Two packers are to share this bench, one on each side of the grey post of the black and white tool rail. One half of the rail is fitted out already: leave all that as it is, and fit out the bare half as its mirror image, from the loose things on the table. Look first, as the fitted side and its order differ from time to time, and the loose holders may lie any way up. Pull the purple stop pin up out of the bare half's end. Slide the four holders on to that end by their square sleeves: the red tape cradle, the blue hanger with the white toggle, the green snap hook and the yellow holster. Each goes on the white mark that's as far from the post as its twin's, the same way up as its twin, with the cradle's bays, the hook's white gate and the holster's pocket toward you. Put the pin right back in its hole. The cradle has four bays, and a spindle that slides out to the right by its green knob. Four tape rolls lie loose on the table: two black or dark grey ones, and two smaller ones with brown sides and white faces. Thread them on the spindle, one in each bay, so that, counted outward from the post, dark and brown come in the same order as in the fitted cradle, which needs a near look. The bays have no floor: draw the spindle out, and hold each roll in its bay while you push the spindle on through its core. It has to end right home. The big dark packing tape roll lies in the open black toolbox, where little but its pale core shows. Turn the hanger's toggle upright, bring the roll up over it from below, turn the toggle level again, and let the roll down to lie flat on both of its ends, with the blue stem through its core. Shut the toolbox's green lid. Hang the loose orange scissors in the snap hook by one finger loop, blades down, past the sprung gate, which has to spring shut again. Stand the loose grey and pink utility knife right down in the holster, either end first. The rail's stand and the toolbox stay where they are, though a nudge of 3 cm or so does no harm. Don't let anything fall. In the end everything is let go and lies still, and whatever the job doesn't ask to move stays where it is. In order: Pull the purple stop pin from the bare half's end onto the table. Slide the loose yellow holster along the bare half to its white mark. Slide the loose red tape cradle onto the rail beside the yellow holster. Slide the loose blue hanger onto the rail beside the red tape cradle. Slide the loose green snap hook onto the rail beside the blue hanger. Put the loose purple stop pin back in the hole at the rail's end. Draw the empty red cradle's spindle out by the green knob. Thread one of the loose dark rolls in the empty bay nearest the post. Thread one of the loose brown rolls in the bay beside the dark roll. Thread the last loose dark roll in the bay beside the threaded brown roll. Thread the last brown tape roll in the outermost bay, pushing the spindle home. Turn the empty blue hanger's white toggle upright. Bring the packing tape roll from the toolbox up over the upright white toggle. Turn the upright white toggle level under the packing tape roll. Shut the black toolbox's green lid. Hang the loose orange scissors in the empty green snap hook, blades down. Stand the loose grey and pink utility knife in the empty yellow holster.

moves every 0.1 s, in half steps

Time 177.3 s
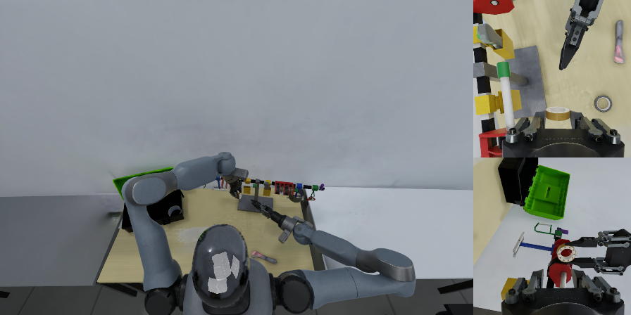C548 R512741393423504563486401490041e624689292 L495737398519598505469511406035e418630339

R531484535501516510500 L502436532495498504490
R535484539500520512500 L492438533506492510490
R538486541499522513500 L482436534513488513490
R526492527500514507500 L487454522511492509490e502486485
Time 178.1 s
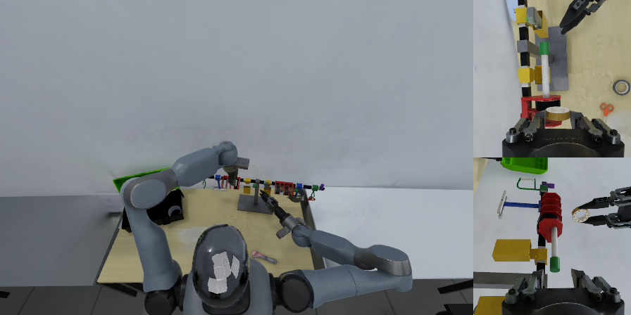C548 R523736404440494580499400492041e624689295 L489724409508597521481523404035e420626334

R502500504 L483506513510494503490
L486504512508496502490
L488502509506496501490e511488486
L490502508506496501490e515486483
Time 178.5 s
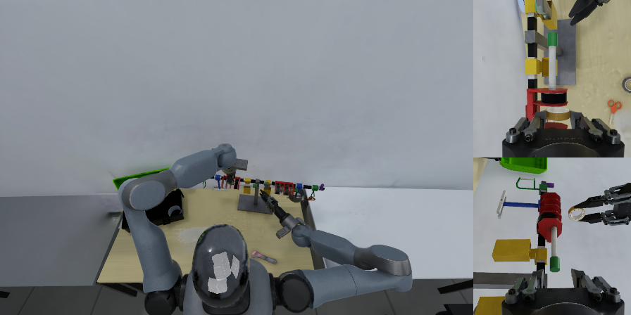C548 R523736405441494580499400492041e624689295 L487725412506596527484528405035e420625333

L490500508505496503490
L491502507505496503490
L492502509506498501490
L492502505
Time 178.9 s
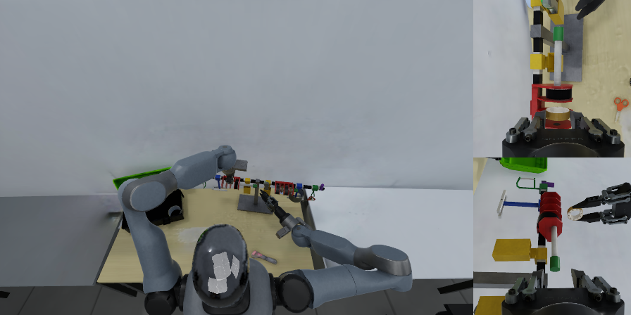C548 R524736405441494580499400493041e624689295 L485725414505595530486531406035e421624332

L495500501e511492490
Le515490490
hold
hold
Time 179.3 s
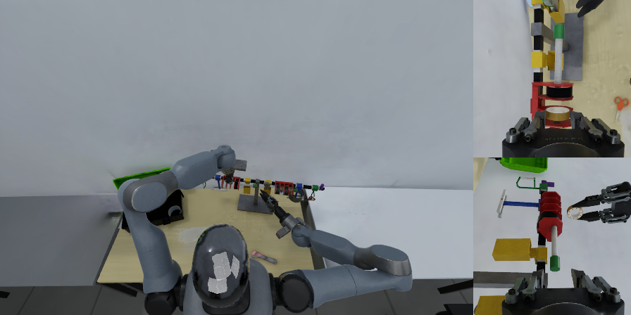C548 R524736405441494580499400492041e624688297 L485726414504595531486531406035e422623331

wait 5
R483500525 L502504501501498503490
R467502548 L502508501
R472500535502498501500 L501506503
R486504520 L501508503
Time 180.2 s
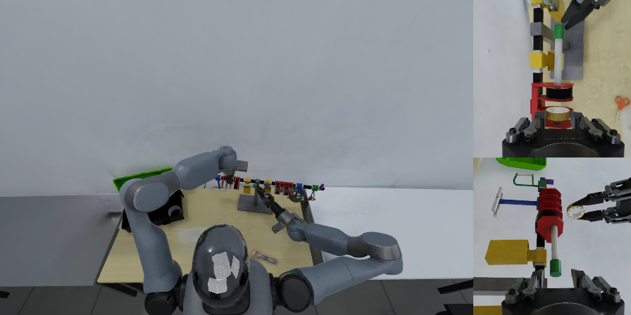C548 R519736412441494580500400492041e621686307 L485726414503595531486531406035e424623331

R490504517 L501510503498500503490
R484498519 L500514504e519500504
R486498520 L500516507
R491500511500498500460 L498516508
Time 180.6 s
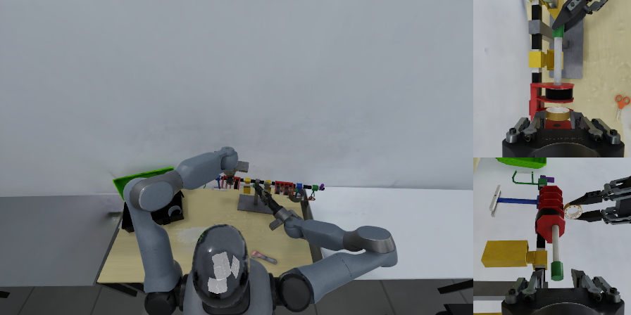C548 R516736415441494580500400492034e619686312 L485729415502595530485530406035e426623332

R499502502500500500460 L501516505
R500502500500500500473 L501520505
R498502499500500500483 L500522507
R498502499500500500483 L499522506
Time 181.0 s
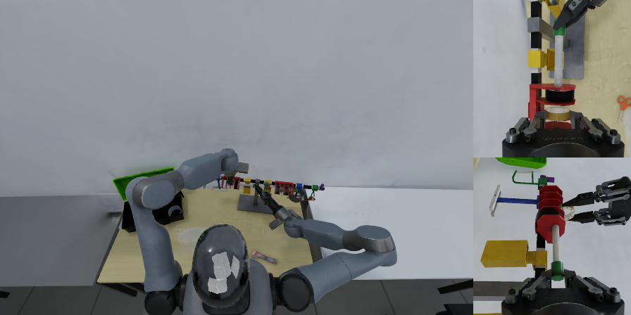C548 R516736415441494580500400492018e619686313 L485733416502595531485530406035e426625334

R501502498500500500483 L501512503
L501510503
L502512504
L501514503
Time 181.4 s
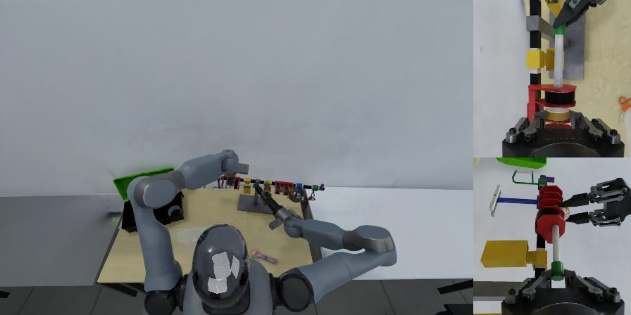C548 R516736415441494580500400492018e619686313 L485735417502595530485530406035e427626335

L500514504
L500514504
L501510503
hold
